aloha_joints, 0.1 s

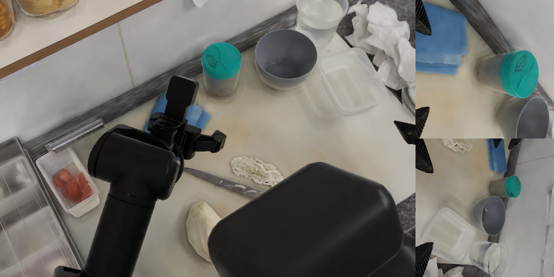R joints 35 -9 -59 -139 -4 42 73, 265 -454 190, 75 28 -60, 36 -93 3, 95. L joints -36 7 -45 -97 25 72 -5, 489 -126 72, 39 -53 -75, -80 -60 1, 95. Camera 27 129 1066, 38 -23 -90, -52 -85 0
[-0.624, 0.120, -0.790, -1.693, 0.437, 1.250, -0.082, 1.00, 0.614, -0.158, -1.036, -2.421, -0.067, 0.740, 1.266, 1.00]

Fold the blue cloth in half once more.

[-0.650, 0.122, -0.816, -1.676, 0.440, 1.258, -0.088, 1.00, 0.614, -0.158, -1.036, -2.421, -0.067, 0.740, 1.266, 1.00]
